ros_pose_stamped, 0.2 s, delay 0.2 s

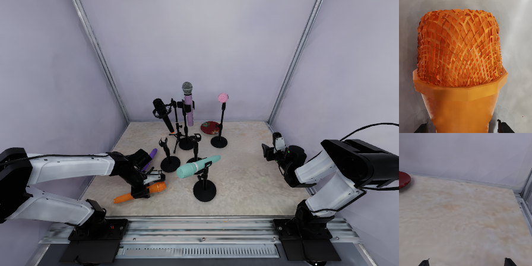R 367 -379 120, 98 10 -17, 12 -99 12, 59. L 157 254 23, 6 -19 -98, -95 -32 1, 53. Camera -167 3 662, 76 0 -65, 0 -100 0
right_pose: {position: {x: 0.3671, y: -0.3787, z: 0.1201}, orientation: {x: 0.760, y: 0.084, z: 0.645, w: 0.006}}
right_gripper: {position: 0.0587}
left_pose: {position: {x: 0.1569, y: 0.2543, z: 0.0231}, orientation: {x: 0.807, y: -0.581, z: 0.079, w: 0.062}}
left_gripper: {position: 0.0532}

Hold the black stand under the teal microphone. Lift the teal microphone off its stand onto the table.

right_pose: {position: {x: 0.3377, y: -0.3198, z: 0.1142}, orientation: {x: 0.763, y: 0.092, z: 0.640, w: -0.011}}
right_gripper: {position: 0.0584}
left_pose: {position: {x: 0.1612, y: 0.2377, z: 0.0641}, orientation: {x: 0.800, y: -0.573, z: 0.156, w: 0.088}}
left_gripper: {position: 0.0536}
